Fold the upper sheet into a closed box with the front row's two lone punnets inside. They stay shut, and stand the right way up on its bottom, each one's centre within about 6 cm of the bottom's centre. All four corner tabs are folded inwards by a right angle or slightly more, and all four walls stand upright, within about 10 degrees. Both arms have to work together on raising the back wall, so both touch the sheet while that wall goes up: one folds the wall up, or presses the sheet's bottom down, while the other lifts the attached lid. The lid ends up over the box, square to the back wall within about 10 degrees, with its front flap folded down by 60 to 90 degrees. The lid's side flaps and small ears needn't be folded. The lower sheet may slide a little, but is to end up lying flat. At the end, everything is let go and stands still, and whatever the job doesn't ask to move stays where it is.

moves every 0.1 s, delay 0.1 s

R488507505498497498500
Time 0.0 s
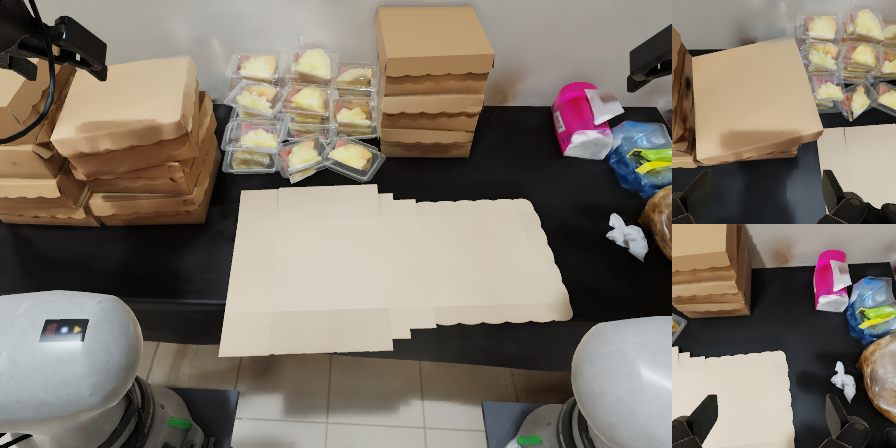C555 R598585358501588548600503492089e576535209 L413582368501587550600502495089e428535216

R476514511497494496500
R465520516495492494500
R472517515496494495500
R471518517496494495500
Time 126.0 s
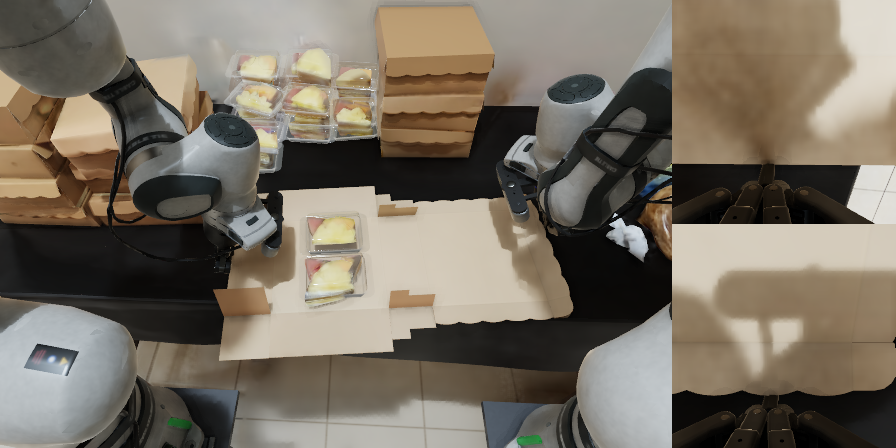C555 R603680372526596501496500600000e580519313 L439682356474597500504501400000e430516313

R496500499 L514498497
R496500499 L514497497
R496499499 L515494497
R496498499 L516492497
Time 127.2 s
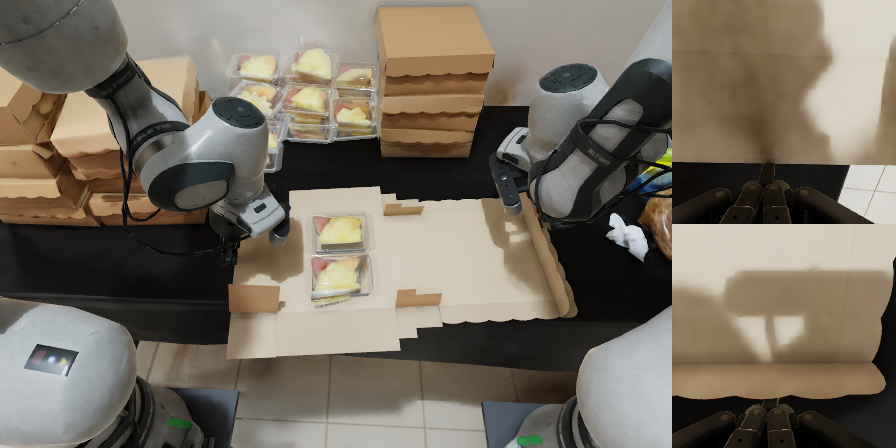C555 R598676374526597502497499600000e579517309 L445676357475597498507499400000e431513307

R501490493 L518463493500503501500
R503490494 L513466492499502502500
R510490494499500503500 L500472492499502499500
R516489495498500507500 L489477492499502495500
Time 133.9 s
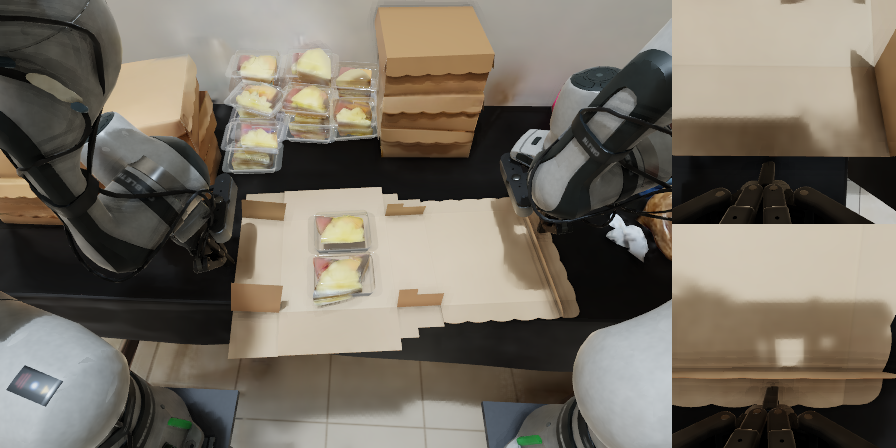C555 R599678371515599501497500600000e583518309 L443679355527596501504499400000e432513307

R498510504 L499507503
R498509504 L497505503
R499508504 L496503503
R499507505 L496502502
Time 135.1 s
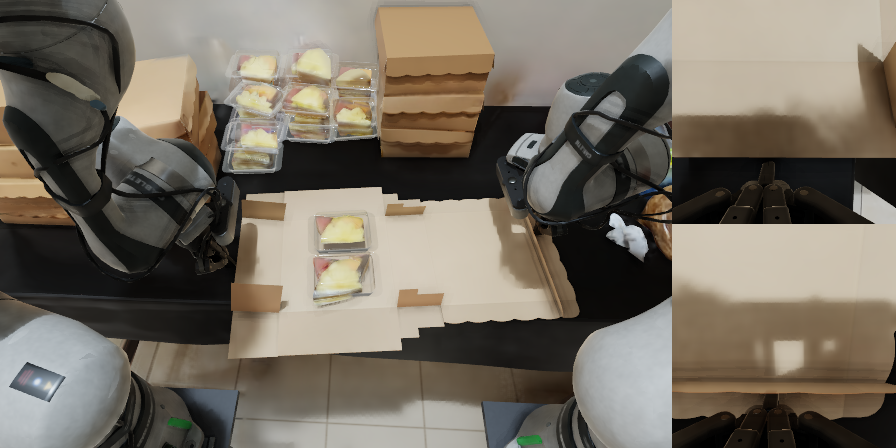C555 R598681372514599500497500600000e582520313 L443681356526597501504500400000e433515310

hold
L501499501
R499499499 L503500501
L504499501
L505500501
L506499500
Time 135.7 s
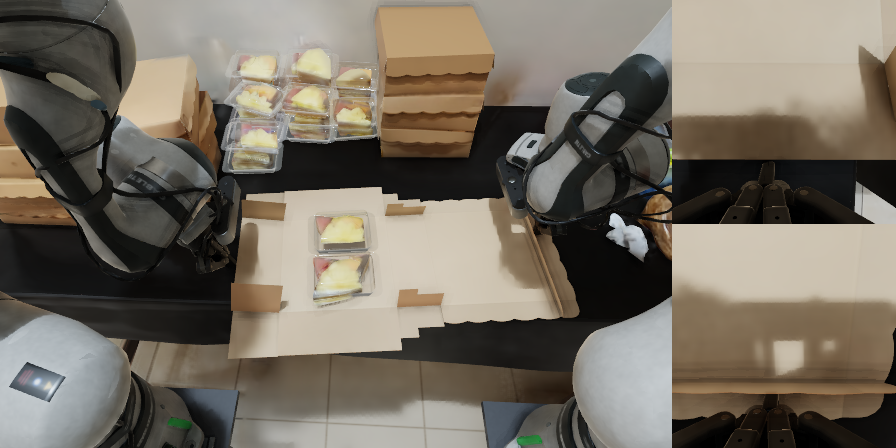C555 R598681373514599500497500600000e582520313 L443681356526596501503500400000e433515310

L506499500
L506497499
L506495499
L506492499
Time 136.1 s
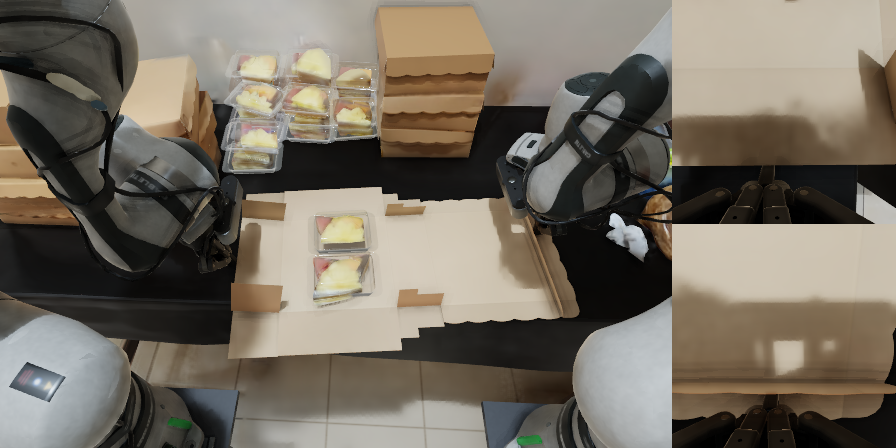C555 R598681373514599500497500600000e582520313 L444681356526596501503500400000e433515310

L507489499
L508484499
L510480499
L513475497
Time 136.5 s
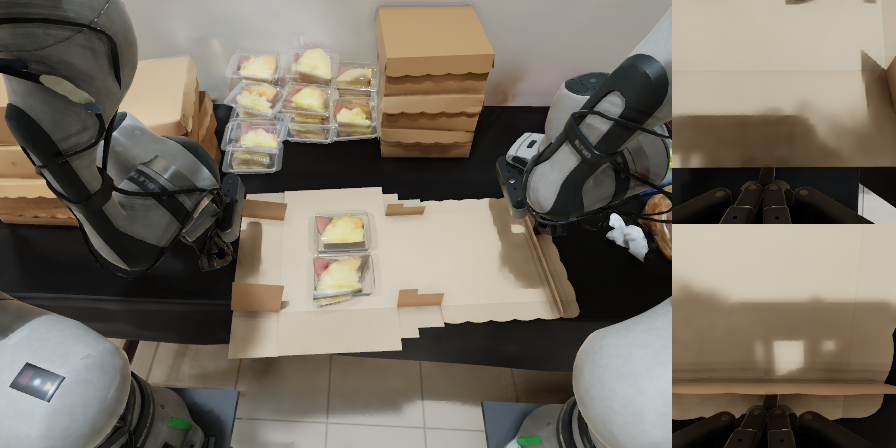C555 R598681373514599500497500600000e582520313 L445680357526597501503500400000e433514309

L515472495
L519470493
L521469491
L523470489
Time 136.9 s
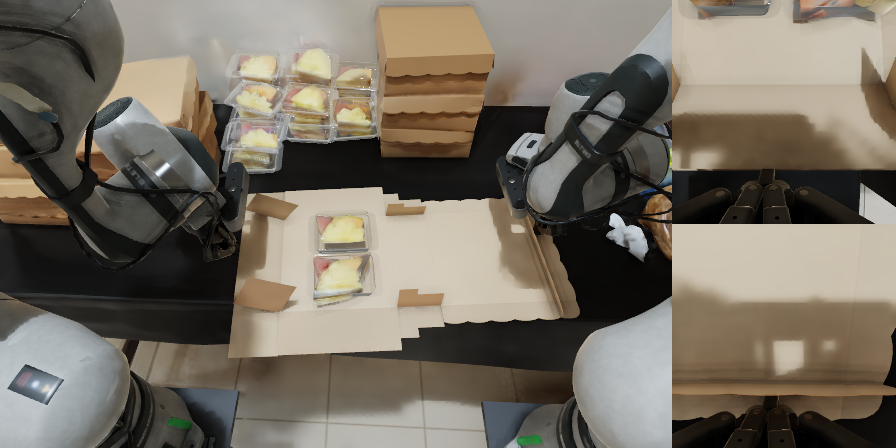C555 R598681372514599500497500600000e582520313 L448674360524597502503501400000e432512302

L525471488
L526474487
L526477486
L525482486498499503500
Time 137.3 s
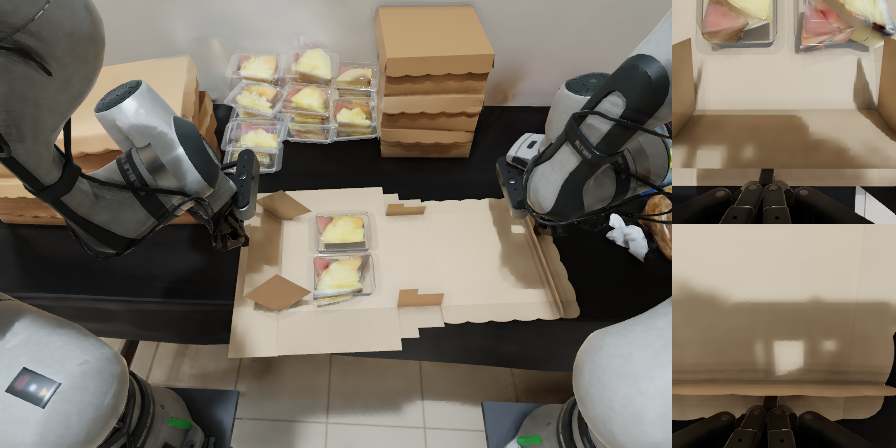C555 R598681372514599500497500600000e582519313 L454668360525597503503502400000e430510296

L524487486498499507500
L518490487498499506500
R504497500 L513493489498498508500
R506494501 L508494491499498509500
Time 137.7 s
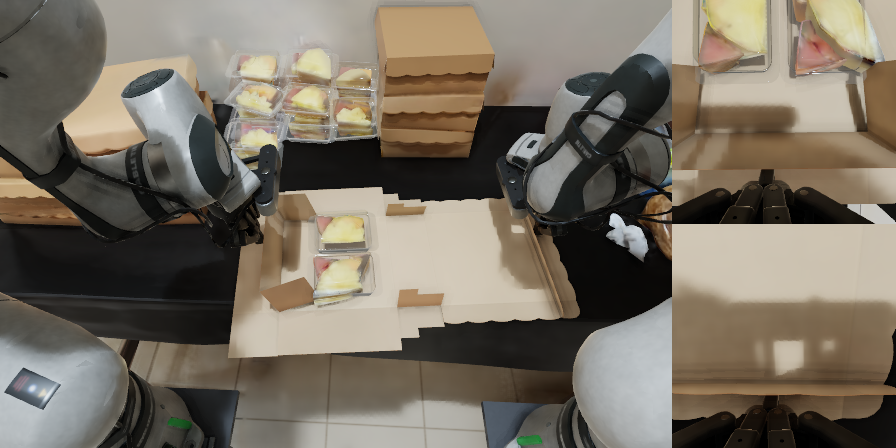C555 R598681372514599500497500600000e582519312 L461665359520598501502501400000e430509292

R507494500 L504495492499498508500
R507493499 L502495493500498505500
R508492498 L499495494500497504500
R508491497 L498495494500498503500
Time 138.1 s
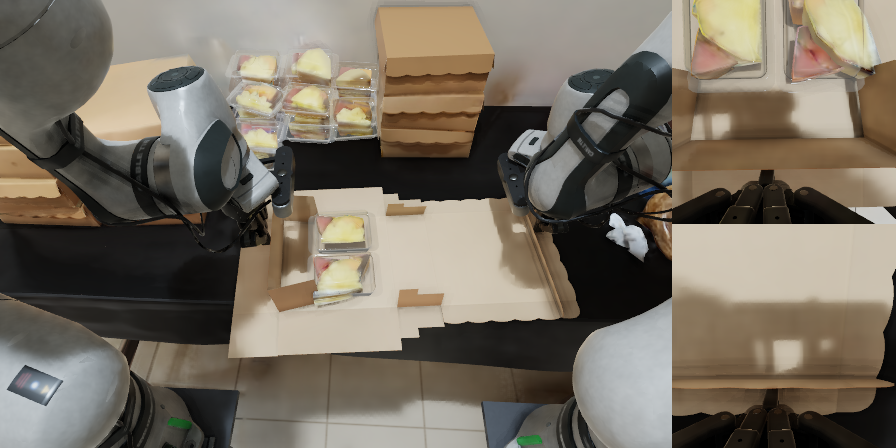C555 R599679373514599502497499600000e583518311 L463665358514599501502500400000e431509292

R508490497 L498495494500498503500
R507489496 L499495494500498503500
R505492496 L498495495500498503500
R504495496 L498495495
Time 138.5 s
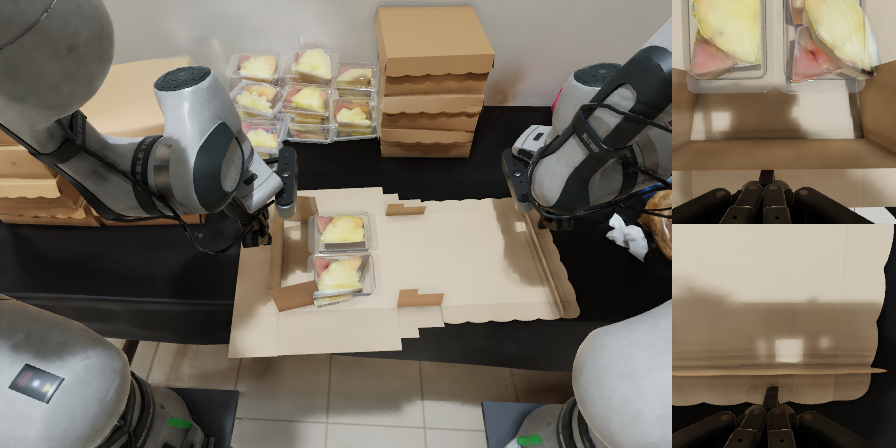C555 R600677373515599502498498600000e583517309 L464665358512599501502500400000e431509292

R504498496 L497495495
R504499496498498501500 L497495495
R504500496498498501500 L497496495
R504499497 L497497494
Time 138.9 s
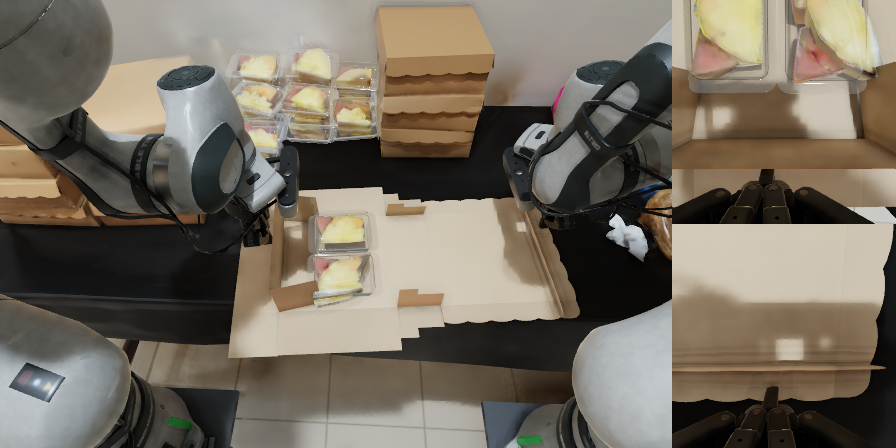C555 R600676373514599501498499600000e583517308 L464665358511599501503501400000e431509291

R502499499 L498498494
L498499496
L499500498
L500500499
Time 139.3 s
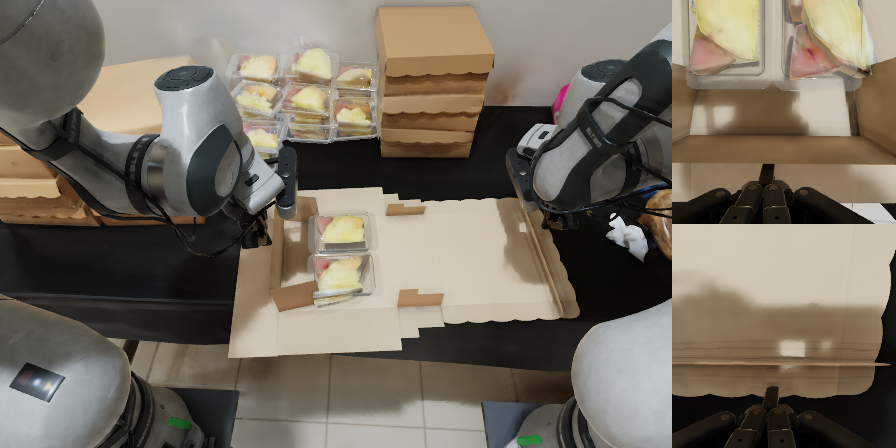C555 R601676372514599500496500600000e584517308 L463664357510599501504501400000e430508289

hold
hold
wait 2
R501488500 L505501501
R501475500 L510501501
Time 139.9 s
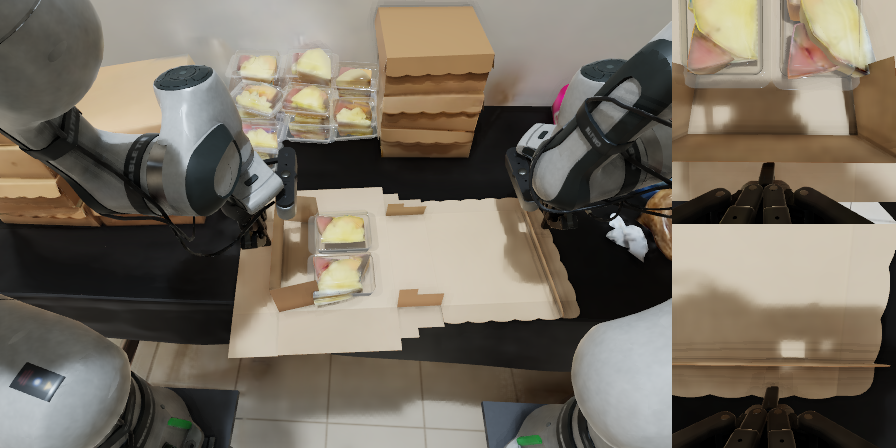C555 R601676372514599500496500600000e583516307 L463664356510599501504500400000e430508289

R491466495500505500500 L509501502
R481461489500510500500 L508501502
R479468487500510500500 L506501503
R472472483501513501500 L505501503
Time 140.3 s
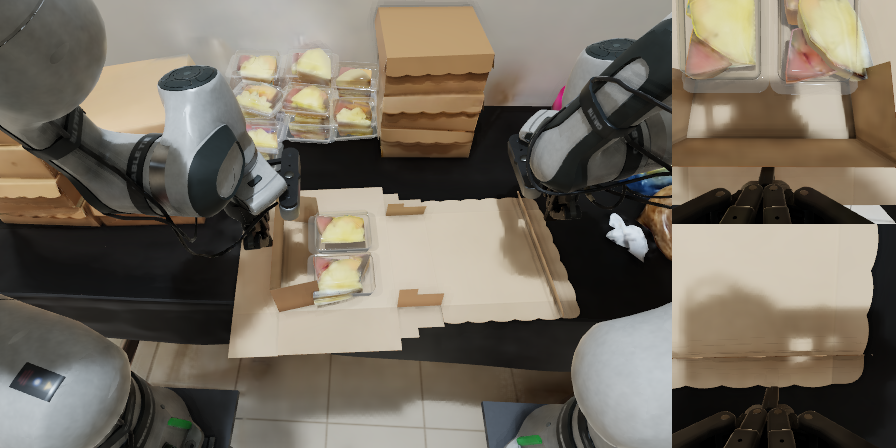C555 R599668372513599499501501600000e582513299 L464664356510600501503501400000e431508289

R467476481501515501500 L504501503
R470482484500514500500 L504501503
R465486483500515500500 L496500502499500503500
R461489482500516500500 L486500501499500507500
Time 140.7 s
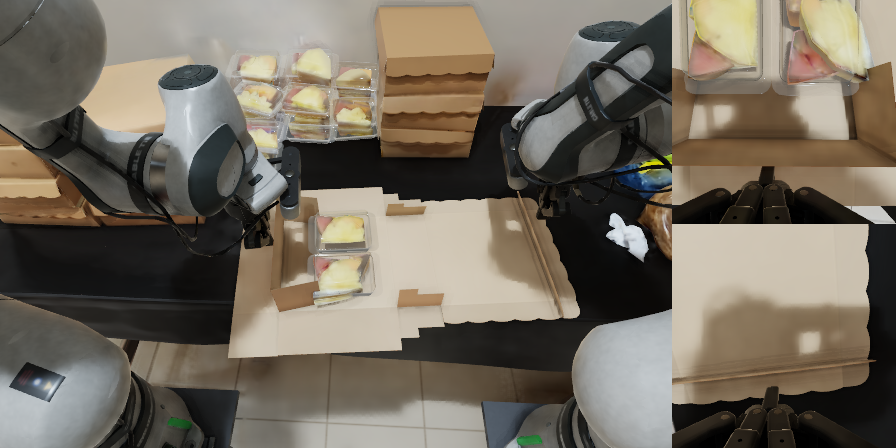C555 R591661367512599497512502599000e580510290 L464663356510600501503501400000e431508289

R466493485501514500500 L484500501499500507500
R465495485501514500500 L493486504500501504500
R464496484501516500500 L505472505501503502500
R467497485500515500500 L510466505501504501500
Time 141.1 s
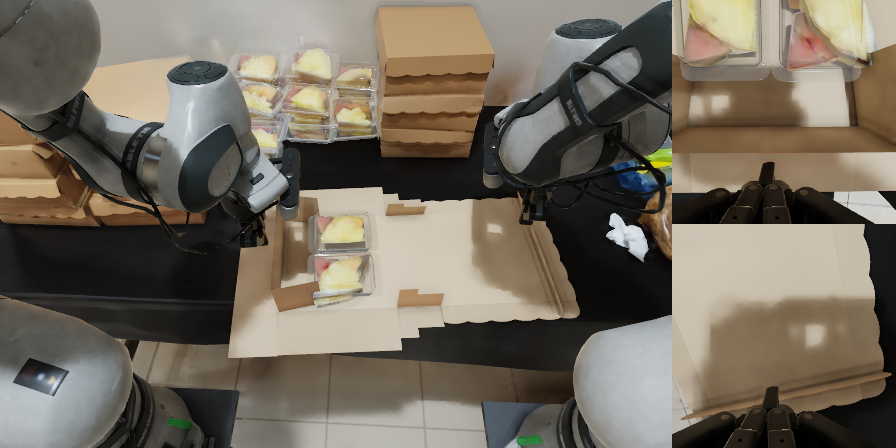C555 R581659362511599495524502597000e578508284 L462663357504600500502500400000e430508288

R462497484500516499500 L511469512503510501500
R459497483500517499500 L509476517504515501500
R465497487500515499500 L506486515503515500500
R463497486500515499500 L505493519503519500500
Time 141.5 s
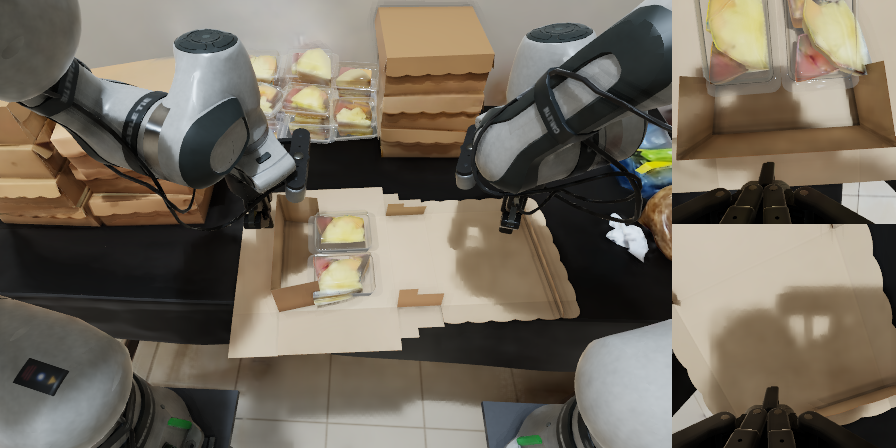C555 R570658357510599492538504593000e576508281 L465654361503600503494503400000e429508282

R462496484500517499500 L505497523503522501500
R467497487500514499500 L504500521502519501500
R464497485500515499500 L504503525502520501500
R461497484500516499500 L504505529502521501500
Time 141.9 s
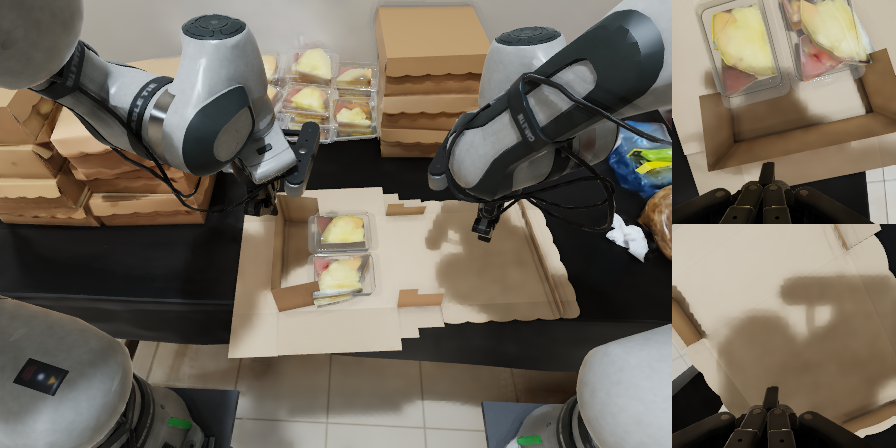C555 R560658353509599490549504587000e574508279 L467652366502600506477506403000e429508283

R467498486500515499500 L503505526502519501500
R465499483500515499500 L504506529503520501500
R463499481500517499500 L504506532503522501500
R469500483500514499500 L503506528503519500500
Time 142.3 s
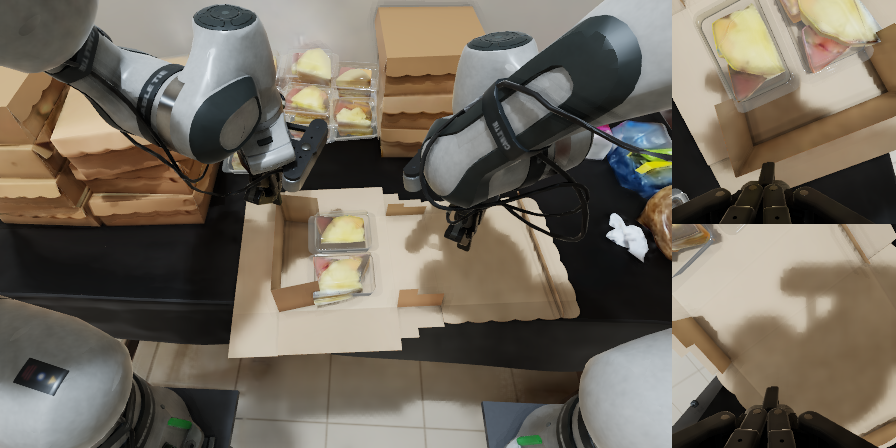C555 R550657348508599488560505580000e572508277 L469651372501600508460507409000e430508288

R467500480500515498500 L504507530503520501500
R465501477500517498500 L506508532504522501500
R470501480500515498500 L505507528503519501500
R468502478500515498500 L508510529503520501500
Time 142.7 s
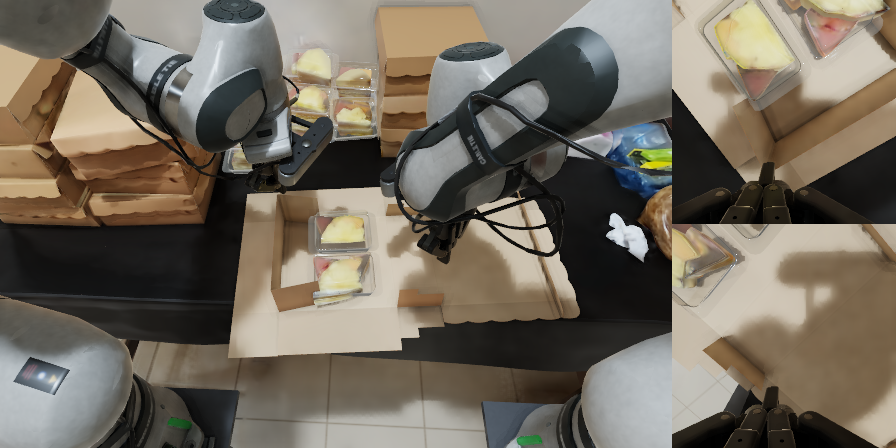C555 R540658342506599486570506571000e571508276 L470651379500599511444509418000e431509292

R467503475499516498500 L510512530503521502500
R472502479499514498500 L509512526503519501500
R469503477499515498500 L512515526503520502500
R466504475499517498500 L514516526504522502500
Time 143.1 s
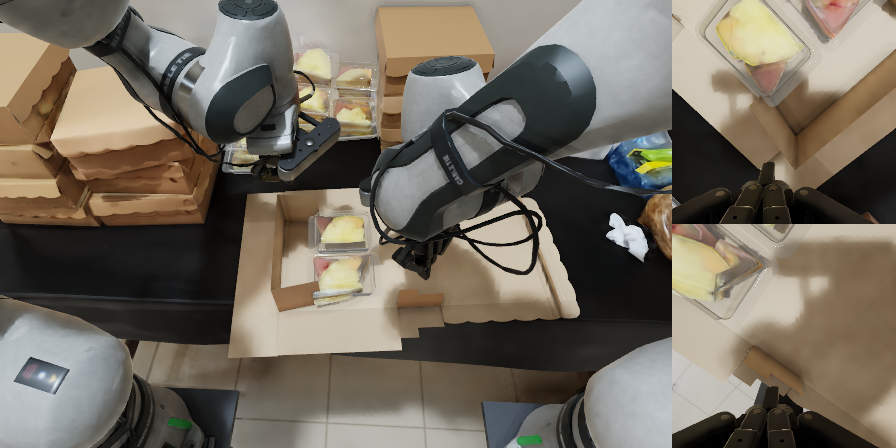C555 R531658335505598484579506561000e569508274 L473652385500599513430509429000e432510298

R470504479499515498500 L513515523503519502500
R468505477499515498500 L515517523503520502500
R465506475499516497500 L518517524503522502500
R469506479499514498500 L516516521503519502500
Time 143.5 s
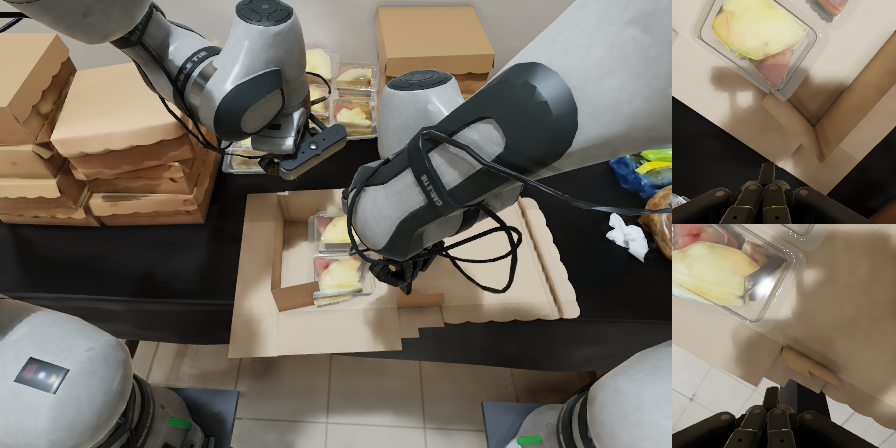C555 R523659328504598482586505550000e568508273 L477654391499599517419509442000e434512304

R466507477498515498500 L518517522503520502500
R462508476498517498500 L520518523503522503500
R465508481498515498500 L517516520502520502500
R462513480498515498500 L517517521502521503500
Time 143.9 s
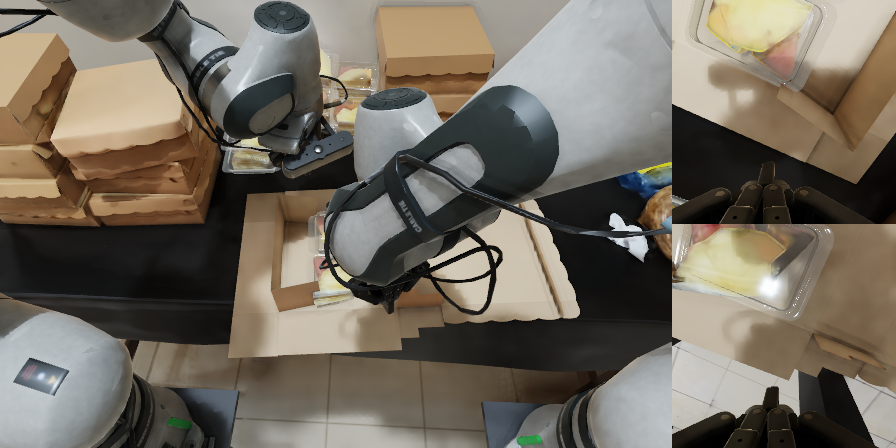C555 R516660320504598480592504539000e567508273 L481657396499598520410507458000e436515310

R460518479498517498500 L518519523503522504500
R465518483498515499500 L516517520503519503500
R467526481498516499500 L517521520503520503500
R468533481498517498500 L517524520503523504500
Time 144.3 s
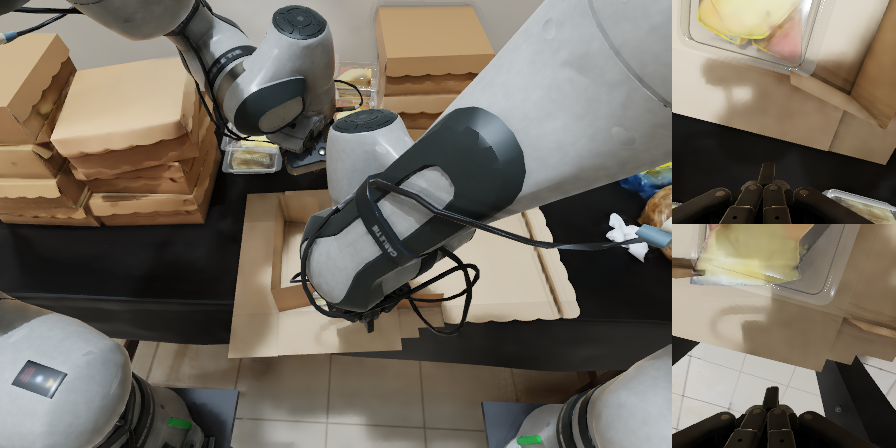C555 R507663313503597478597502526000e563509278 L486660401498597523403504476000e438518316

R472531484498515498500 L513523517502520504500
R473535484497515498500 L515531519501516503500
R475535486497514498500 L517536519501512501500
R477535488498514498500 L517538520501511501500
